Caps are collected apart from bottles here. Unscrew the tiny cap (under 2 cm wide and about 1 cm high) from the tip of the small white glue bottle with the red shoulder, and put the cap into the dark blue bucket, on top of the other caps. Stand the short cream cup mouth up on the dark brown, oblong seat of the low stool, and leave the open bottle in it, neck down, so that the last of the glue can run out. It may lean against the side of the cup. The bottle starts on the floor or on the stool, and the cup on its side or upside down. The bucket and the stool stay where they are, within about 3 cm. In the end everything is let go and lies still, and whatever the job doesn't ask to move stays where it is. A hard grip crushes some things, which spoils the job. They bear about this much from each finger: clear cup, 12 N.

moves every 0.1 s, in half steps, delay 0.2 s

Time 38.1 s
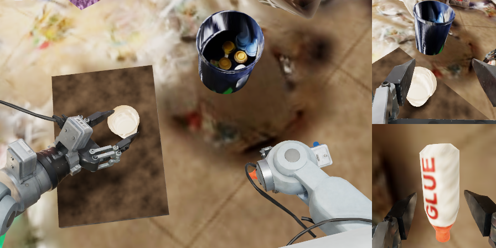C573 R550796308502598518528517405053e606697230 L473726318564547561573487433067e398657192

R500500500500500500463
R500500500500500500464
R500500500500500500464
hold
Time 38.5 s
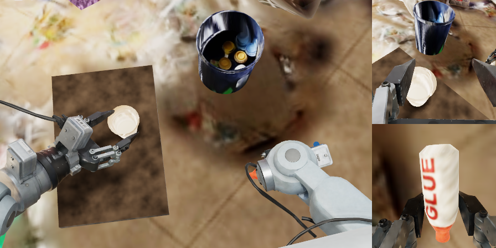C573 R551796309502598518528517405037e606697229 L473726318564547561573487433067e398657192

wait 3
R499470496501496502490 L506498500501500496500
R500440494505492503490 L510496500500500494500
R497432495505492503490 L511496499500498494500
R493436488513482507490 L512494501500498492500
R494436482518470511490 L516494500500500490500
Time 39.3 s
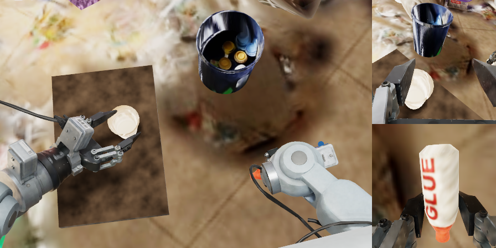C573 R551790307501598519530518406037e611694228 L474726318565545561573485433067e399658192

R497436464516466510490 L518494502500500490500
R494434466518466509490 L516494502500498490500
R493436463517464506490e565442463 L518492500500498490500
R493440461515462506490e563438470 L516494500500498490500
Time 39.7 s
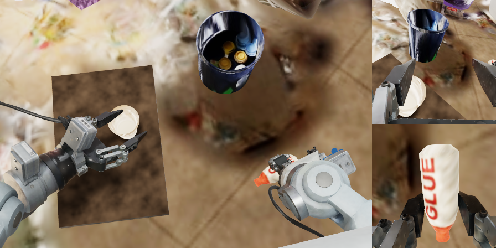C573 R551777303490595530547531417037e623686222 L478724318568540562572480434067e400660191

R493440463516464504490 L516494500501498488500
R497440462516464502490 L516496500501500488500
R491440461516464502490 L516496500500500490500
R493442461516464500490 L516496502500498490500
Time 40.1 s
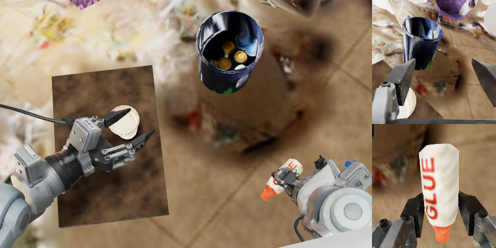C573 R550765296478590537565541437037e637673217 L482723318570534563571475434067e402663191

R486440466515464498490 L516494502500498490500
R482438473516464496490 L517496498499500489500
R472438489517464496490 L516494500499500489500
R467442498517464496490 L516494502500498490500
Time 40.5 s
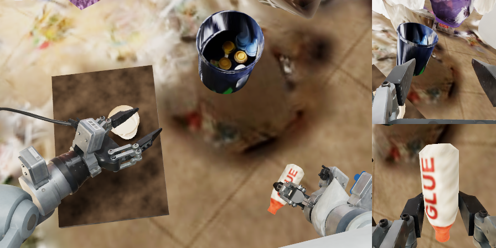C573 R549754290470586541580546461037e647660220 L485721318572528563569470434067e404666191

R463448516517466496490 L518494502500498490500
R460456529518466494490 L519496499500498490500
R462464538520468493490 L516494500501498488500
R463468540522468493490 L516494500501500488500
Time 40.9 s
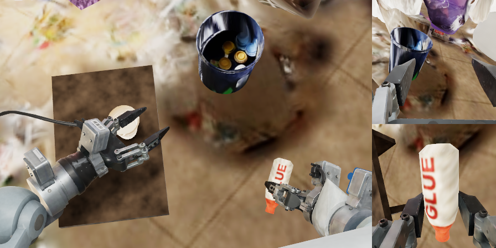C573 R543743291462582543588546489037e652655226 L489720319573523564568465435067e406669190

R463472540522468493490 L516496500500500490500
R465476543523468491490e490520522 L516496502500498490500
R467480543525470492490e488520522 L516494502500498490500
R465478543524472494490 L516494500499500489500
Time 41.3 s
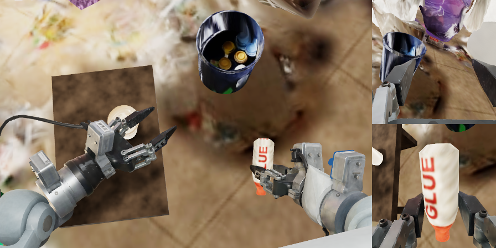C573 R535737300456577546590540518037e651658233 L492719319575516565565460435067e409672190

R466480539524472494490 L516494500499500489500
R468478539526472494490 L516494500500498490500
R470482538526472494490 L516494500500498490500
R470482538526472494490 L518496500500500490500
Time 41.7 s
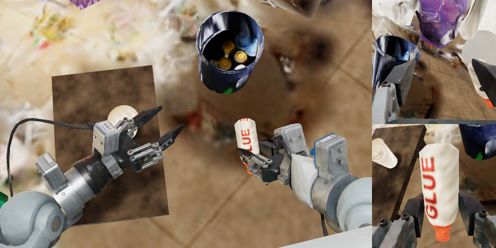C573 R528732308449570550585530544037e649661238 L496717319575511565562455436067e412675190

R472484536526472494490 L516496502500500490500
R472484536526474494490 L516494502500498490500
R486492523516486496490 L508496502500498494500e516512496
R487492519513488499490 L508498500500500494500
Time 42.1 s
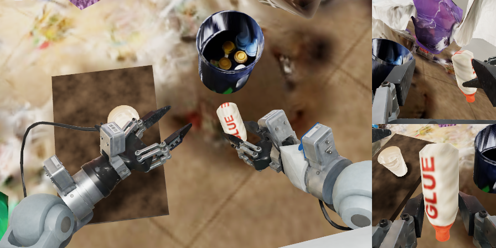C573 R521727316441562552574516565037e648661244 L499716319575505566559451436067e415678190

R481490520516482500490 L508496502500498494500
R486490523517484498490 L510496502500498494500
R494498515509492498490 L506498501
R493496511508492500490 L504498501501500496500
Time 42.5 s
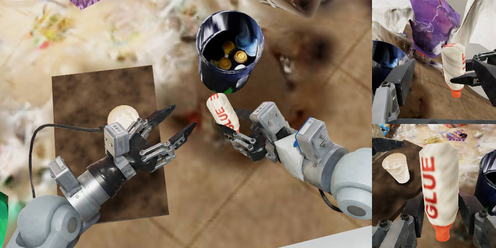C573 R517725320436557551566507575037e648661248 L502715319575501566557448436067e417680190

R491494512510492500490 L504498501
R493496513509492498490 L506498501501500496500
R491496510509492498490 L504496501
R491494512508492500490 L504498501499500496500
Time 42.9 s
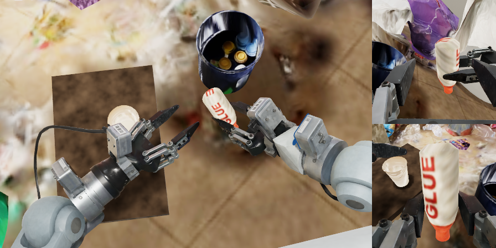C573 R516724323433554551561502579037e648661250 L503715319575499566556447436067e419681190

R491496510508492500490 L504496501
R496496509506494500490 L504498501
R499500504
hold
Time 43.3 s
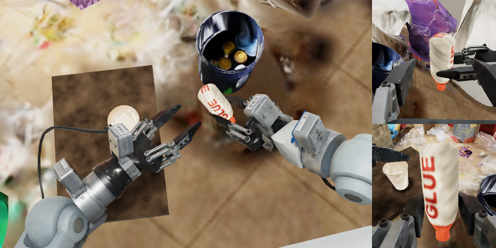C573 R514723325430551550557497582037e647661252 L504715319575497566555446436067e420682190

hold
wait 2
L518496519502498499491
L531494532503498497491
L532494530502498499494
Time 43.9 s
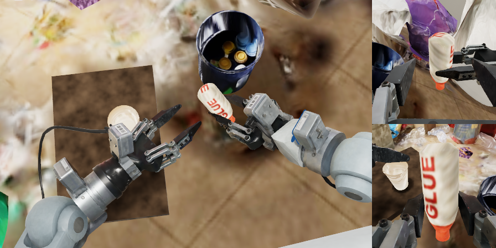C573 R514723325430551550556496583037e647661252 L504714320575497566555446436065e420682190

L512502517
L511502513
L515502516
L517500515
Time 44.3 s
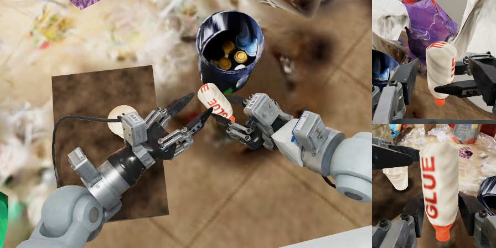C573 R514723325430551550556496583037e647661252 L509713325574495567555446436059e424686194

L512502511
L510504511
L510504511
L510504511
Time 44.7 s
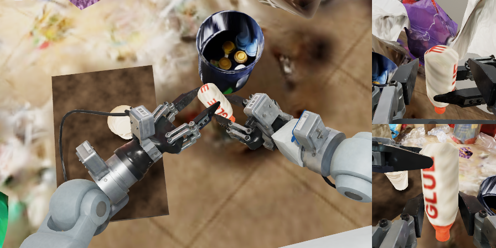C573 R514723325430551550556496583037e647661252 L513712327574495567555446436059e426688196

L508504510
L504504507
L501504502
L498504500
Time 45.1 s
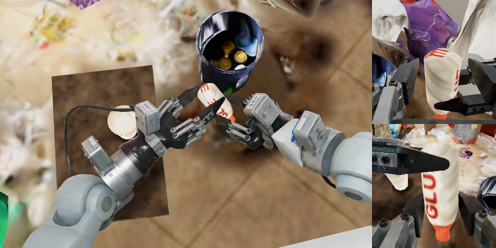C573 R514723325430551550556496583037e647661252 L515712329574495567555446436059e427689198

L498504500
L498504500
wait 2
L498502500500500500460
L500502500500500500460
L500500500500500500460
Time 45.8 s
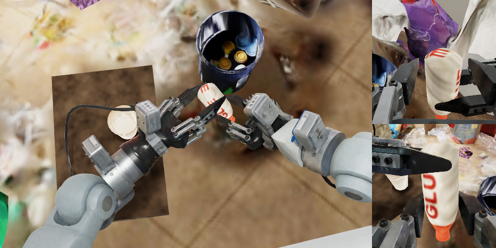C573 R514723325430551550556496583037e647661252 L515713329574496567555446436053e427689198

L500498500500500500465
L500498500500500500465
L500500500500500500465
hold
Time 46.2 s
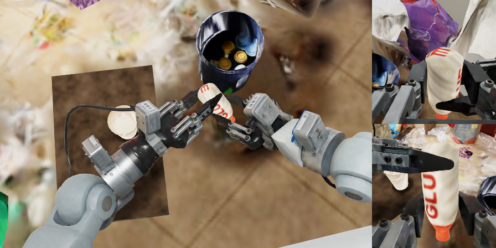C573 R514723325430551550556496583037e647661252 L515713329574496567555446436036e427689198

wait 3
R500498500500500500530
R500498500500500500530
R500500500500500500526
R498500500500500500509
hold
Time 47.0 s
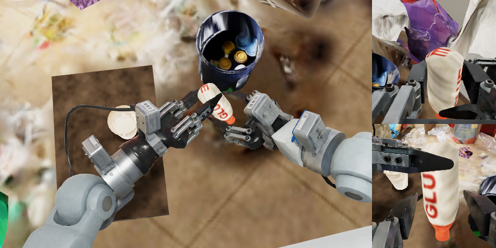C573 R514723325430551550556496583061e647661252 L515713329574496567555446436036e427689198

hold
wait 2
R528480480
R555458460
R568450449
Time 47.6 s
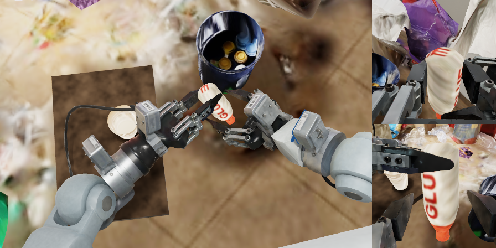C573 R515722324430551550556496583066e649658252 L515713329574496567555446436036e427689198

R565448446
R537472466
R508492485
hold
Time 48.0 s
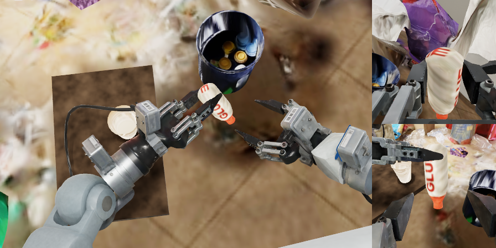C573 R528713316430551550556496583066e658637252 L515713329574496567555446436036e427689198

hold
hold
R505494495493504504466 L497504495489500487490
R511490488487508509466 L494508490480500474490
